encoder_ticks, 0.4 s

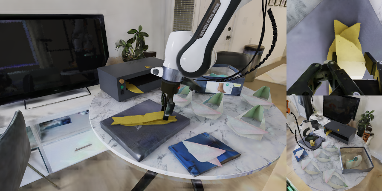R joints 7 33 11 -126 -2 166 -37, 528 195 60, 5 12 -99, -81 59 3, 51. Camera 144 627 445, 69 -56 -45, -64 -77 -2
2128,2423,2171,610,2024,3936,1631,51

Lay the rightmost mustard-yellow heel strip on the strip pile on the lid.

2133,2425,2158,593,2014,3970,1631,11
